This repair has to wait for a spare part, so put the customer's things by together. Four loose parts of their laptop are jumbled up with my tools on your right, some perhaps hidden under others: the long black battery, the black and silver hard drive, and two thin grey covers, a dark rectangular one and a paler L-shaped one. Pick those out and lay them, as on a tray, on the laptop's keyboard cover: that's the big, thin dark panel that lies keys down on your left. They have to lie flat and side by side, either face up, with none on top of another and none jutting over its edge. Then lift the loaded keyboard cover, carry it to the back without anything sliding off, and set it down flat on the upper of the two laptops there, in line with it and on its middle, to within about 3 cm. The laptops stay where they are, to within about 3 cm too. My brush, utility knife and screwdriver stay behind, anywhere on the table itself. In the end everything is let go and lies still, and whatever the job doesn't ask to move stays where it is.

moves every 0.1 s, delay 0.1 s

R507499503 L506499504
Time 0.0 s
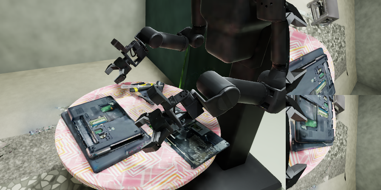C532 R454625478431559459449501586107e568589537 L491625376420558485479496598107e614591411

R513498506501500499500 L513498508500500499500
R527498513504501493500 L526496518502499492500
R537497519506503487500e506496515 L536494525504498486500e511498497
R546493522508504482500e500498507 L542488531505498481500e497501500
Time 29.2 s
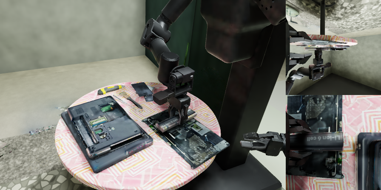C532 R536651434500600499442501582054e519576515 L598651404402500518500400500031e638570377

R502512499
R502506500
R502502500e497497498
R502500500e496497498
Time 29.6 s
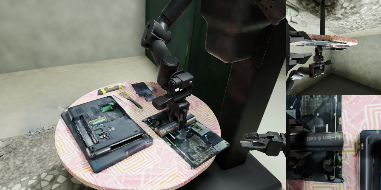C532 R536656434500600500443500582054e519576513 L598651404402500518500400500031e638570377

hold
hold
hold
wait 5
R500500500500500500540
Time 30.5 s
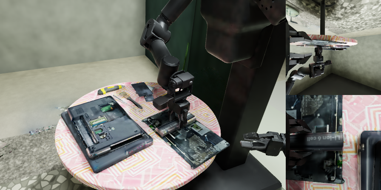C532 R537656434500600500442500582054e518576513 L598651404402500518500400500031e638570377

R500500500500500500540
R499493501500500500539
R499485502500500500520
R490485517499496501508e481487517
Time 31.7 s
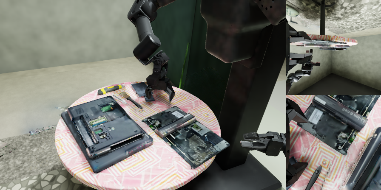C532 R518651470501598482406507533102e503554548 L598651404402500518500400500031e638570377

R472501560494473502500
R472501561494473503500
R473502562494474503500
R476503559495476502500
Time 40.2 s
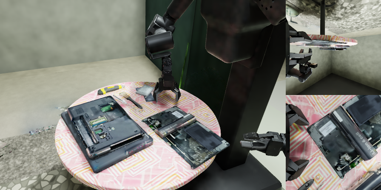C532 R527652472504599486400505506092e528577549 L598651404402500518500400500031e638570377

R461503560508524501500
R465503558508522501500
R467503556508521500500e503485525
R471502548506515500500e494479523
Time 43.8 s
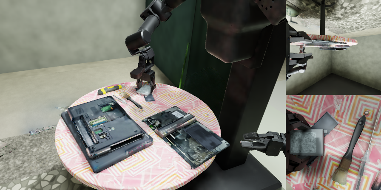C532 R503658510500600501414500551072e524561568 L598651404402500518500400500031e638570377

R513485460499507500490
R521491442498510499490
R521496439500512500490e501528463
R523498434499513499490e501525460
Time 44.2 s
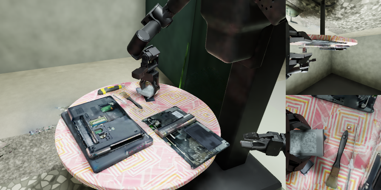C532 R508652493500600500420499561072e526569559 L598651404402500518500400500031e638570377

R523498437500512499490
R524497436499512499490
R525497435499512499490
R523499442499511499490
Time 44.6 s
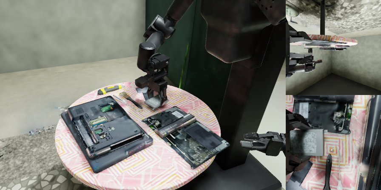C532 R517651467500600500433499574072e528579543 L598651404402500518500400500031e638570377

R521500448499510499490e503509462
R513510468500506500490e496502476
R506518483
R501518496
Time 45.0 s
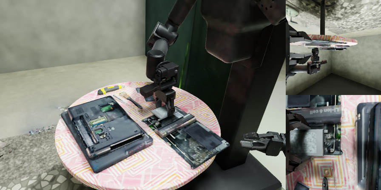C532 R524654450500600499442501582072e530583530 L598651404402500518500400500031e638570377

R501512498
R500506499
R500502499e495497500
Re494497500
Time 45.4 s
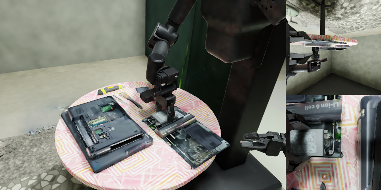C532 R524658449500600500442500582072e530583528 L598651404402500518500400500031e638570377

hold
hold
hold
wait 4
R500499500500501500514
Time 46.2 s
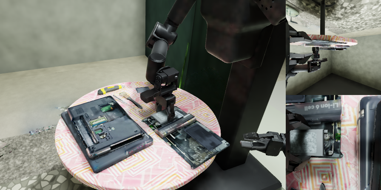C532 R524658449500600500442500582072e529582528 L598651404402500518500400500031e638570377

R500499500500501500510
R499492502500500500507
R499485504
R492485518497492502500e482487524
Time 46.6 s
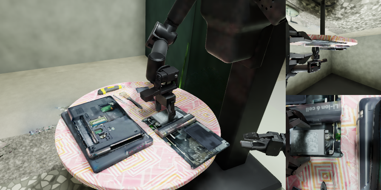C532 R524656450500600500443501582081e528581530 L598651404402500518500400500031e638570377

R487489532494484503500e476479539
R478496549491475505500
R477500553488469506500
R476501556489469507500
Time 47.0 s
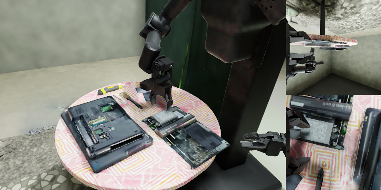C532 R518653463498599487422507562081e521573545 L598651404402500518500400500031e638570377

R486499535493481504500
R489500532494483503500
R493500523494485502500
R486501537494481504500
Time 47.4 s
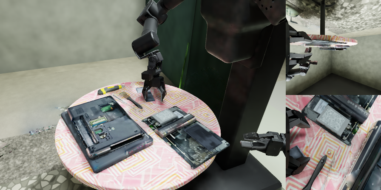C532 R512653478499597474406508534081e518561562 L598651404402500518500400500031e638570377

R492500524494484502500
R488502541494481503500
R485500541488473504500
R483504558491472505500
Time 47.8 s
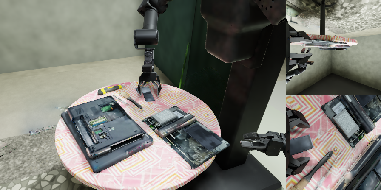C532 R506653490504592461400506504081e519549573 L598651404402500518500400500031e638570377

R486505548494480503500
R487505542496487502500
R489502528497493502500
R493503521
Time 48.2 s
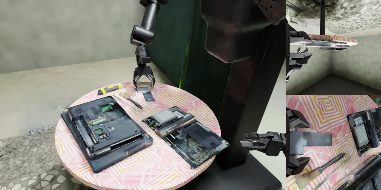C532 R500653507511588454403500477081e522540581 L598651404402500518500400500031e638570377

R498502509
R500502504
R501501501
hold
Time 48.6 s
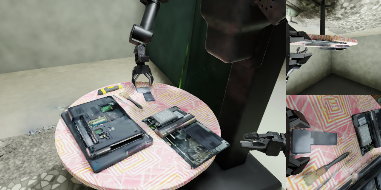C532 R499654510511588454403500476081e523539582 L598651404402500518500400500031e638570377

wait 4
R501503500500500500518
R501506499500500500518
R501508498500500500513
R500507498
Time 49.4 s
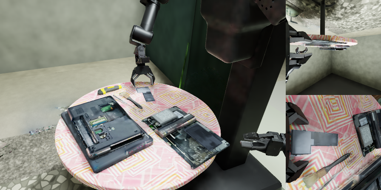C532 R500656511511588455403500476097e523540581 L598651404402500518500400500031e638570377

R500507498
R500505498
R500505498
R500506498
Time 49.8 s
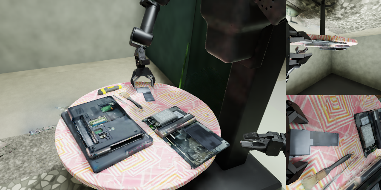C532 R500658510512588455403500476099e522542580 L598651404402500518500400500031e638570377

R500507498
R500506498
R500503499
hold
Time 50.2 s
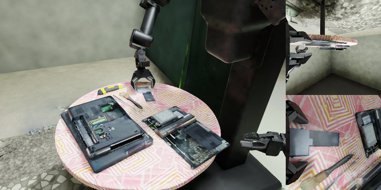C532 R500660510512588455403500476099e522543579 L598651404402500518500400500031e638570377

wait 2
R499500499500501500494
R500500499500501500494
R500500499500501500489
R500499499500500500489
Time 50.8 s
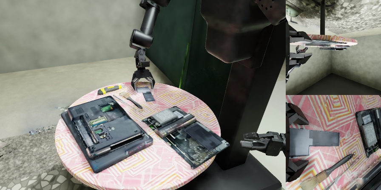C532 R500660510511588455403500476093e522543579 L598651404402500518500400500031e638570377

R500499500500500500489
R499500500500500500489
R499500500500500500489
R500500501500500500489
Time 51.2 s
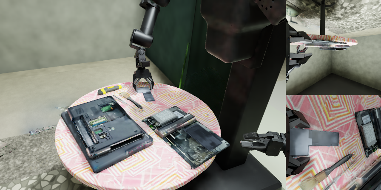C532 R500660509511588454403500476080e522543579 L598651404402500518500400500031e638570377

R501501501500500500489
R501501502501500500489
R501501502501500500494
R501493501500500500487 L497503501
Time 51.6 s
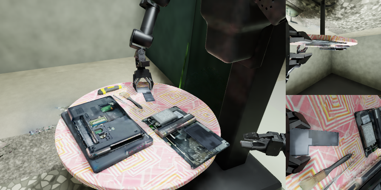C532 R500660509511588454403500476077e522543580 L598651404402500518500400500031e638570377

R501484501500500500487 L494506501
R505476485500499500487 L490510501
R510471468 L489513501
R517478448499496500490 L487513502e499509512
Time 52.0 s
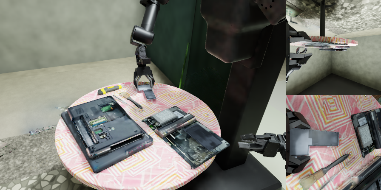C532 R502654506512589456403501476077e522541580 L596654405402500518500400499031e637572379

R520489440499494501490 L487512501e500508512
R523493433498492501490 L489508499
R523494435498492500490 L490505501
R522495436499493500490e489534465 L490503501
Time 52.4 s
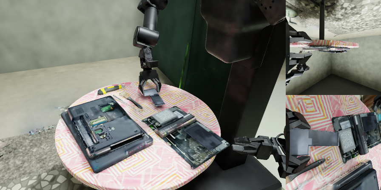C532 R510650483515589456405501468077e517548573 L591658406402500518500400500031e636574382

R523496436499493500490e492536460 L490502501
R525495435498493500490 L491502501
R524495437499493500490 L490501502
R522496438499493500490 L490500502
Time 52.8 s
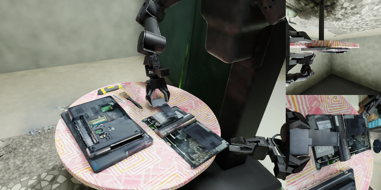C532 R520648458519589458409500459077e513561556 L588659406402501518499400500031e635575382

R522496437499493500490 L490499502e503499502
R523497439500494500490 L491499501e504499503
R523497438500493501490 L494500499
R522497438500493501490 L497500500
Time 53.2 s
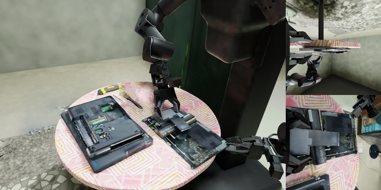C532 R530647433523588459413500451077e511569533 L584659407402500518500400500031e635575383

R521497439500493500490
R518505447500495500490e514507447
R515512455500496501490e518506455
R511521476
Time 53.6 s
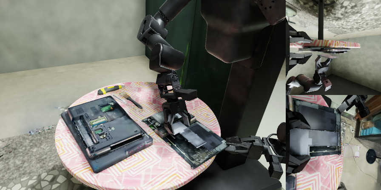C532 R538648410526588461417500444077e515572510 L584659407402500518500400500031e635575383

R505525491
R500523501
R501514500
R500506499
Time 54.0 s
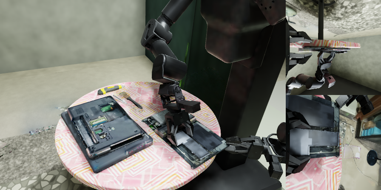C532 R540656406527589462418500443077e519574503 L584659407402500518500400500031e635575383

R500502500
hold
hold
R500500499499500500514 L499500500500500500470
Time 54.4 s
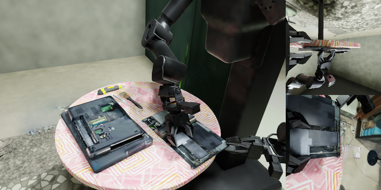C532 R540657406527589462418501443077e520574503 L584659407402500518500400500031e635575383

R500500499499500500510 L499500500500500500470
R499501500500500500508 L500500500499500500481
hold
hold
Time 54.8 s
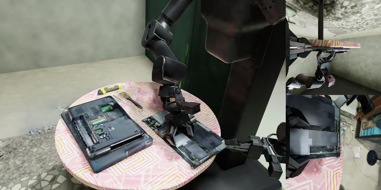C532 R540657406527588462418500443086e519574503 L583659407402500518500400500004e635575383

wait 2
R500491500
R500483501
R501474511497506495500
R502470522495512489500
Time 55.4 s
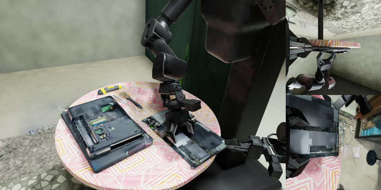C532 R540652407527588461417501444086e519574506 L583659407402500518500400500004e635575383

R503479530493519483500
R505486529490524479500
R506493534490526477500
R506494535490526476500
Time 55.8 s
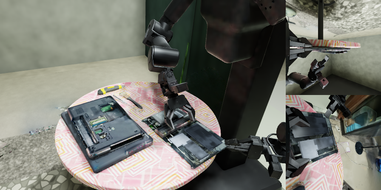C532 R541644417534574442407517467086e524579528 L583659407402500518500400500004e635575383

R505495536491526476500
R504496537491526477500
R504496537491526477500
R505497537491526477500
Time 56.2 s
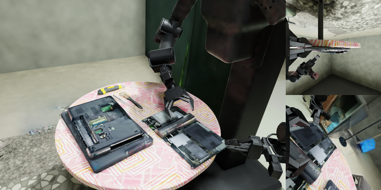C532 R542640430530553420411546497086e541581552 L583659407402500518500400500004e635575383

R505497537492526477500e552488538
R506498538492526477500e551486532 Le505500504
R507497538491526477500 Le505500504
R507499539491525476500
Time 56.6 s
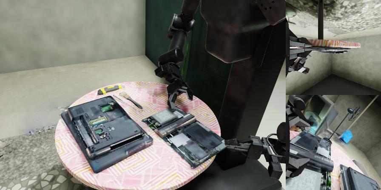C532 R543637443511532406434573517086e560576566 L583659407402500518500400501004e636575383

R507499538491525476500 L500497499501499499497
R506498538492525477500 L499494499502500498497
R507497537492525477500 L499491499503500497497
R507497536491525477500 L499489499504500496497
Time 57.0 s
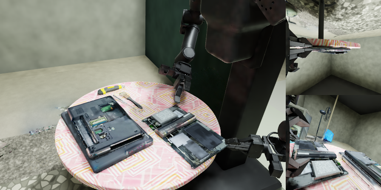C532 R544635458484519403470592523086e576569573 L584658407402502518497400499004e637573381

R507497536491525477500 L498488499504500495497
R506497536492524478500e538478503 L498488499504500495497
R506506529493518484500e529486498 L498488499504500495497
R505515524495513488500 L498488499504500495497
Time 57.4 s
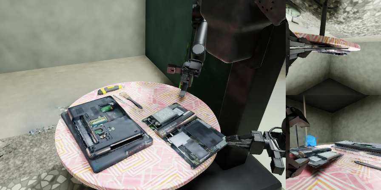C532 R545633472457516411506599515086e589562575 L583653407402509518490401493004e639567374

R502518514499507494500 L498490499503500496497
R501515505 L498491500502500497497
R500508500 L499495500
R500503499 L499497500
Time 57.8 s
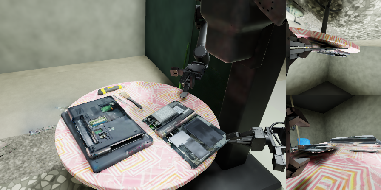C532 R546639477451517415515598511086e593562573 L583650406403513519484402490004e639562370

hold
hold
hold
hold
hold
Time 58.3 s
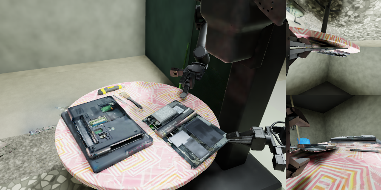C532 R546640477451517415515598511086e593562573 L583650406403514519484402490004e640562370

hold
hold
R500504498499500500460
R499508496499500500460
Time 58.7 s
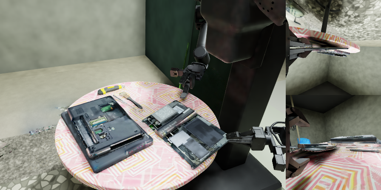C532 R546640476451517415515598511081e593562572 L583650406403514519484402490004e640561370

R497511495500500499460
R497512494500500500470
R497513494501500500481
R497513493500500500491
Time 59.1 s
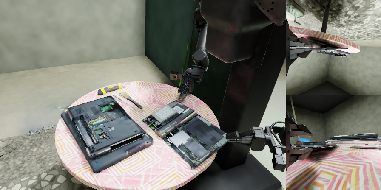C532 R545644474451517415515598511032e593566569 L583650406403514519484402490004e640561370

R495511491
R494509489
R492506487
R491505486
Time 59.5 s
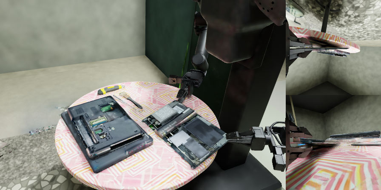C532 R544648471451517415515598510027e592570565 L583650406403514519484402490004e640561370

R492503487
R494502489
R497501494
R499501498
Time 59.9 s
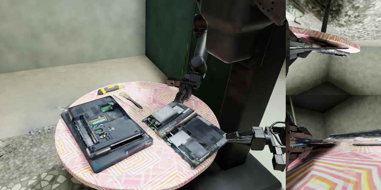C532 R541649466451516415515598510027e591573562 L583650406403513519484402490004e640561370

hold
hold
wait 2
R500500500501499500473
R500500500501500500473
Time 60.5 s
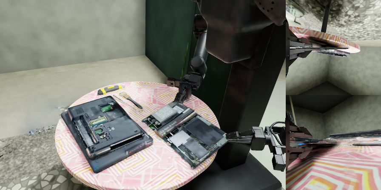C532 R541649466451517415515598511022e591573562 L583650406403513519484402490004e640561370

R500499500500500500484
R500500500500500500494
R500500500500500500494
R500500500500500500494
R500496500499500501494 L500497500
R500493501 L500493500499500501497
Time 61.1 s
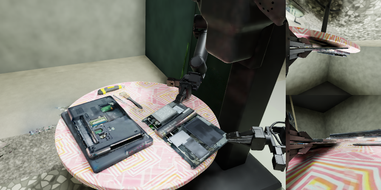C532 R541649466451517415515598511007e591573562 L583649406403513519484402489004e640561370

R500488501496500505493 L500489501497500505497
R499485501494500509493 L499487501494500509497
R495488501494500510494 L495489501493499510497
R490490501494500510494 L491491501493499510497
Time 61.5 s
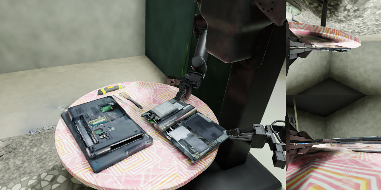C532 R540645467450508414507600505007e590573562 L582645407402506518493400495004e640561370

R477489502496500506494 L477489501496500506497
R467486503498500503494 L466487502498501502497
R455487504 L453488502
R450492504499501502494 L447493502500501502497
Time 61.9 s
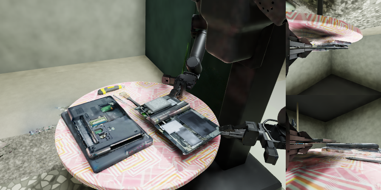C532 R531641468449501414501600501007e586574563 L572641409402502519498400500004e639563370

R446494504e480509497 L443496501500501502497
R446496505500502501494 L442497502500502501497
R445497505 L442497503e487512504
R445496505499502502494 L442497502499501502497e487514507
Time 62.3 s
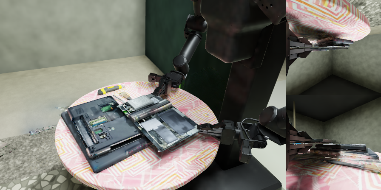C532 R511641470447501415501600501007e578577562 L551641410402502521498400499004e632566369

R445496504 L443497502
R446497505 L443498502500501501497
R445496505500501501493 L442497502
R446495505 L442497502500502501497
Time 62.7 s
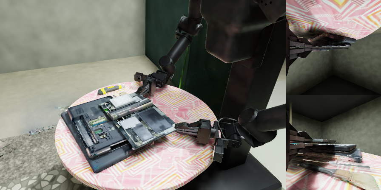C532 R490641473445501416501600500007e566580560 L529641412403501523499400500004e625572372

R449495504 L446497502
R453496503499501502493e472506485 L451497502e478515512
R464498502e477505486 L463500501e483513513
R473500501 L473502500
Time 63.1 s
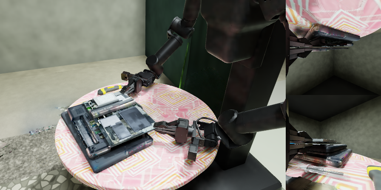C532 R471641475444501417500600501007e555582555 L509641413403501524499400500004e616578375

R484504500 L485505499
R492505499 L492507498
R497503498 L497504498
R498499499 L498501498
